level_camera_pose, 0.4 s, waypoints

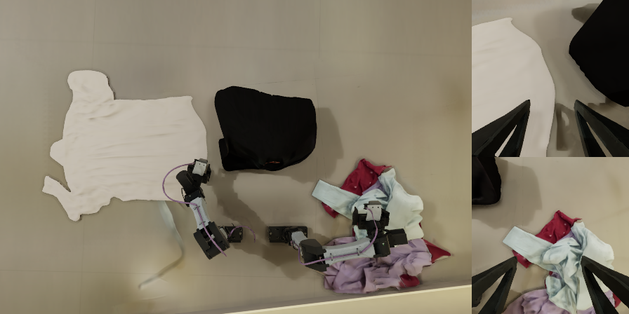R 592 1300 -178, 15 81 57, 98 -21 4, 90. L -144 1505 19, 20 70 69, 96 0 -28, 63. Camera 1573, 2 100 4, 100 -2 0
R648825206515581557598479504090 L464876255520570569596500472063

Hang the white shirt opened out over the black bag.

R652824202518576562596473506090 L465879256523568570595499470063
